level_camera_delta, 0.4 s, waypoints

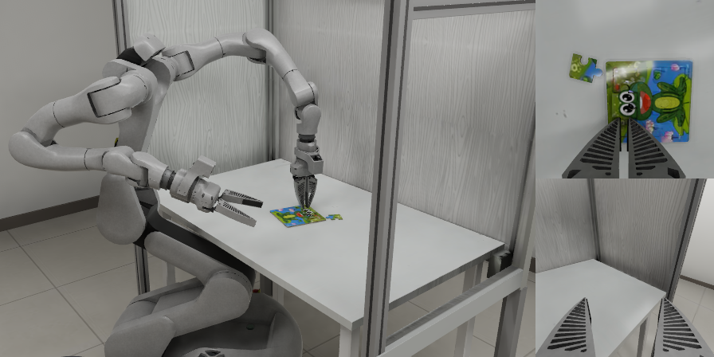R -33 627 1446, 93 34 -12, -12 -1 -99, 119. L 132 789 1896, -1 100 3, -92 0 -38, 11. Camera 814, 0 34 94, 100 0 0

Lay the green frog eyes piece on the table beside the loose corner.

L587486437497532491495
